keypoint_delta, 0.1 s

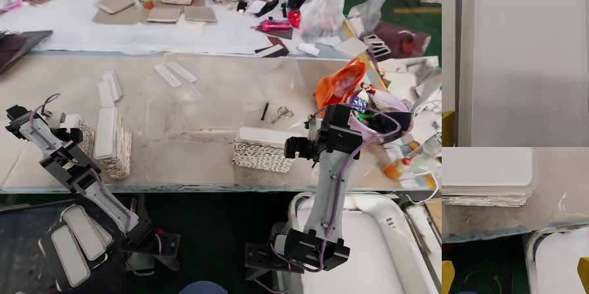R 291 628 401, 4 90 44, 100 0 -10, 94. L -609 786 552, -6 87 48, 99 -1 13, 94. Camera 923, 2 83 55, 100 -3 0

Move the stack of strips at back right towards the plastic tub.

L498515503499507491499503493
